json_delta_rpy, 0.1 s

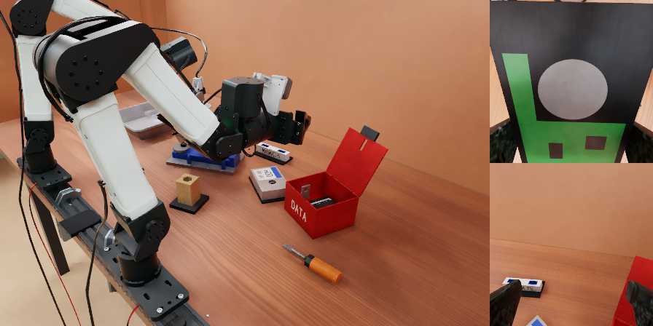R 400 -230 217, 98 16 -13, 16 -99 3, 90. L 344 60 122, 19 -47 -86, -97 -24 -8, 78. Camera -183 -695 521, 60 62 -50, 72 -70 0

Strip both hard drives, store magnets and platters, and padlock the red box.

{"right": {"position": {"x": -4.1, "y": 9.8, "z": -1.6}, "rotation": {"roll": -0.3, "pitch": -1.0, "yaw": 3.9}, "grip": 1.00}, "left": {"position": {"x": -3.6, "y": 0.8, "z": 3.3}, "rotation": {"roll": -3.1, "pitch": -2.0, "yaw": -2.1}, "grip": 0.40}}
